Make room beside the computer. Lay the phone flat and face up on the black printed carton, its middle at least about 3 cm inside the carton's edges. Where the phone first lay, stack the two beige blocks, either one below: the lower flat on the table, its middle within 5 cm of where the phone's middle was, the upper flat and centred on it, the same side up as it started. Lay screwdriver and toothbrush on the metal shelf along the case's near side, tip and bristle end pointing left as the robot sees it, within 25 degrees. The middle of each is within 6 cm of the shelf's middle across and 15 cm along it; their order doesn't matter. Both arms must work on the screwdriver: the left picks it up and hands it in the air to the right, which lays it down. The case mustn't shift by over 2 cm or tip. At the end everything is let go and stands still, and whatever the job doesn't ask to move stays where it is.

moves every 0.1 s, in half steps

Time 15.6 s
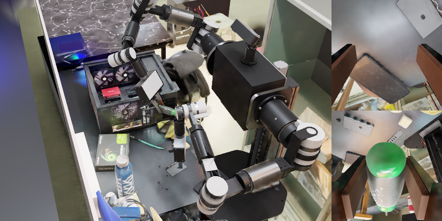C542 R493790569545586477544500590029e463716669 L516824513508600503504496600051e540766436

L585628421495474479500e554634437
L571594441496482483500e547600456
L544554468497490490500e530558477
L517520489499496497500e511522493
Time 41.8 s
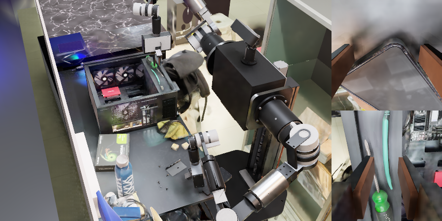C542 R485780647500600501404500473020e493689729 L535851506517599502492499600055e551798429

L499498504e500516511
L493488502e498512512
L490482505
L483462504
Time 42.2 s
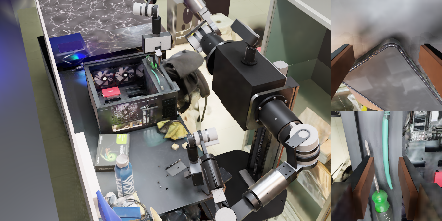C542 R485780647500600501404500473020e493689729 L534847507517598502492500600055e550798431

L481444504
L476440506
L474440507
L485466505
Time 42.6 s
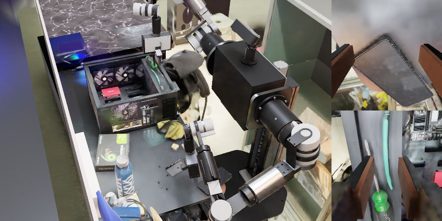C542 R485780647500600501404500473020e493689729 L529836508517599502492499600055e545790434

L496492500e497504507
Le500510504
hold
hold
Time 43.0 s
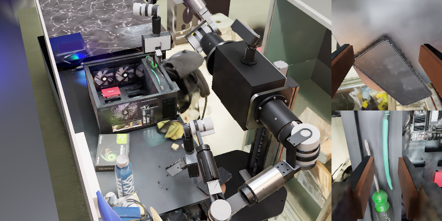C542 R485780647500600501404500473020e493689729 L529835508517599502492500600055e545791434

hold
L498500499e499502502
L494504500499500502500e500506504
L488508498498504506500e500512504
L483512494497506507500e502516507
L479516492496508509500e503522508
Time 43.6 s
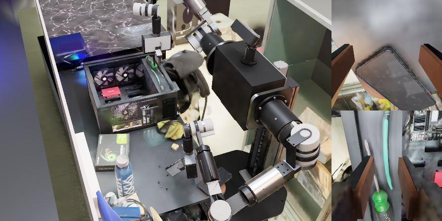C542 R485780647500600501404500473020e493689729 L526837507512599500495501600055e545794435

L473518492496510511500e505528510
L469520491494512515500e506534513
L468520488494512517500e510538514
L466520487494512517500e511542515
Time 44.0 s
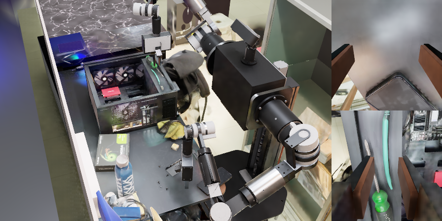C542 R485780647500600501404500473020e493689729 L519841504500600494503506600055e547801438

L463520486491514518500e513544518
L463518484489514517500e513546522
L466514483489512517500e517550523
L467512481488512519500e519552522
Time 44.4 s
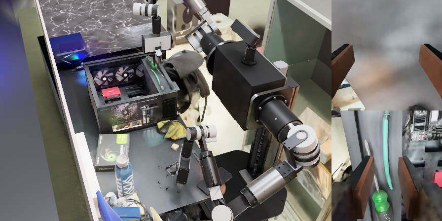C542 R485780647500600501404500473020e493689729 L510844500485598487512515598055e550811443

L470510478487512518500e522552526
L475508476485510518500e524554528
L479504475483508517500e527554530
L487500472483506517500e529554530
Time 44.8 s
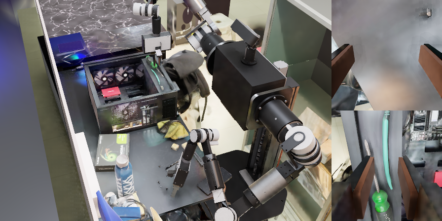C542 R485780647500600501404500473020e493689729 L505845494470592476516530594055e555822448

L494498470484504515500e534554530
L502498467482502513500e535552532
L509496465481498510500e536552535
L516496463482496508500e538550536
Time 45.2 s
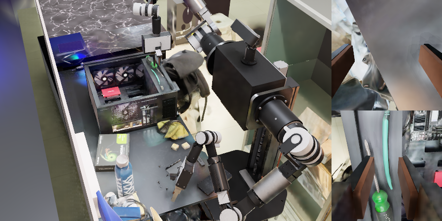C542 R485780647500600501404500473020e493689729 L505844486461585463513544589055e563833455

L524496464482496508500e540548534
L536496462483494506500e541546533
L544496463482492502500e540542534
L548496465483490500500e540538536
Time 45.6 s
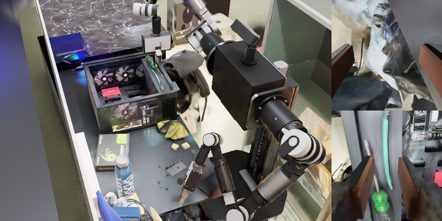C542 R485780647500600501404500473020e493689729 L513842477461577450507557582055e571843462

L553496467485488499500e542536537
L561498469488486498500e542534535
L564500471489486496500e543532533
L566502473489486494500e542528531
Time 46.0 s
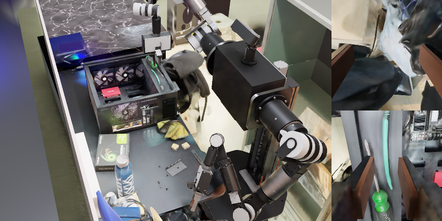C542 R485780647500600501404500473020e493689729 L526841470468572439500565576055e580849470

L566502478489486494500e540524530
L567502482492486493500e538522529
L565502486494486493500e534518528
L560502488494488493500e532516523
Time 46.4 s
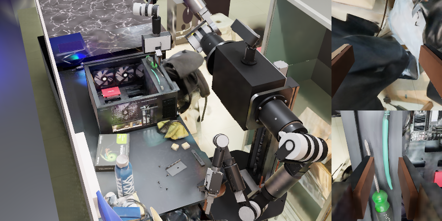C542 R485780647500600501404500473020e493689729 L540841467478569431495570572055e588854475

L554504493497490492500e528514521
L549504495498490493500e525512520
L542504497498490495500e522510517
L533502497497492497500e517508511
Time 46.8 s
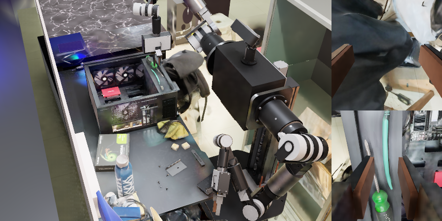C542 R485780647500600501404500473020e493689729 L549842465486568428493571570055e592856479

L524502498e512504509
L515502499499498497500e507502505
L506500500e501500503
hold
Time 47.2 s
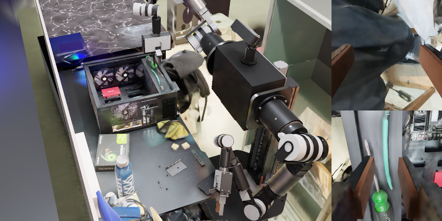C542 R485780647500600501404500473020e493689729 L552842465488568428493572569055e594857480

hold
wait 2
L503502499498502499500e507502498
L507504498485510499500e528508489
L513504500471520498500e555514478
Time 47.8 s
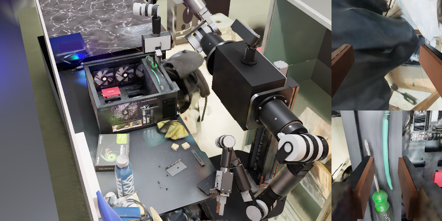C542 R485780647500600501404500473020e493689729 L553842465484562423497577563055e599858478

L521506508461530496500e580518470
L530508522455540494500e601518463
L540508541452550492500e617512461
L551508564452558491500e627506458
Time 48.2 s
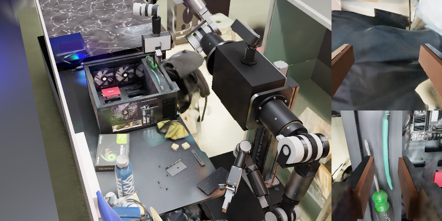C542 R485780647500600501404500473020e493689729 L559843472458535416516594531055e620861471

L564508584457564488500e629496459
L575508595464564488500e624488461
L583506598470560489500e614482464
L584500589478552490500e597478470
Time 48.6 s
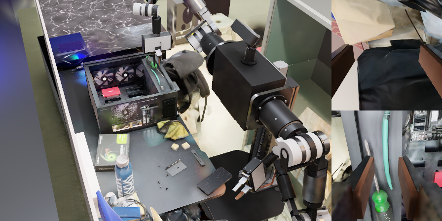C542 R485780647500600501404500473020e493689729 L575843492425520436529596496055e643858463

L572498570486540492500e572480478
L544498542493524495500e544486485
L518500515499510497500e517494494
L503500503
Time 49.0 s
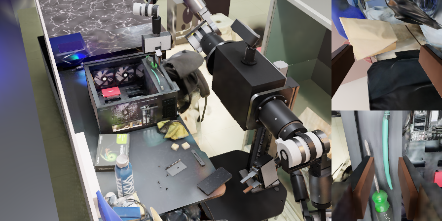C542 R485780647500600501404500473020e493689729 L582843500417519447530594487055e651856461

hold
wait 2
L498506516503502503500e484506509
L489520558511508511500e437522530
L478530599521516519500e383532554
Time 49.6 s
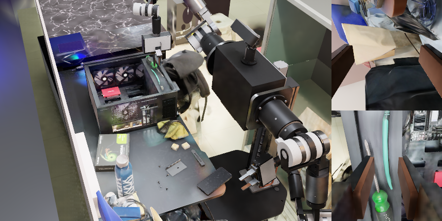C542 R485780647500600501404500473020e493689729 L581846508414518452525596492055e642859465

L471528617522520527500e348528569
L472518609516522532500e340514572
L475506584510520531500e361500563
L482500549505512521500e412494541
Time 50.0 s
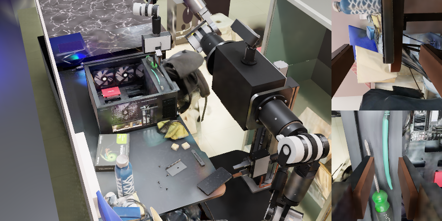C542 R485780647500600501404500473020e493689729 L576850528406504466504600501055e614862478

L491498518501506509500e466496515
L498500506
hold
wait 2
L476500491e485496488
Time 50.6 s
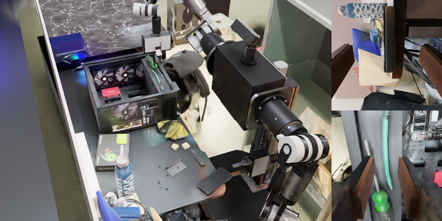C542 R485780647500600501404500473020e493689729 L574850529405502467502600501055e610861479

L428500475e457488462
L419498472e452486456
L460498483e476492478
L493500495
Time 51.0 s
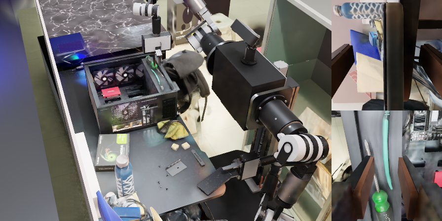C542 R485780647500600501404500473020e493689729 L563850525405502467502600500055e603859473

hold
hold
hold
L500500500500500500460
L500500500500500500460
